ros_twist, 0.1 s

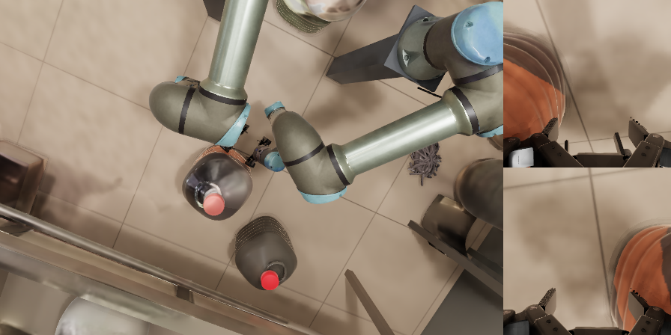R -502 -85 114, -12 21 -97, -97 19 16, 88. L -481 -5 160, -15 -40 -90, 97 -25 -5, 87. Camera -314 85 1531, -18 -14 -97, 43 -90 5

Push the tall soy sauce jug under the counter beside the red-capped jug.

right_twist: {linear: {x: -0.025, y: 0.018, z: 0.025}, angular: {x: 0.00, y: 0.04, z: 0.03}}
right_gripper: {position: 0.088}
left_twist: {linear: {x: -0.017, y: 0.003, z: 0.011}, angular: {x: 0.01, y: 0.02, z: 0.04}}
left_gripper: {position: 0.087}
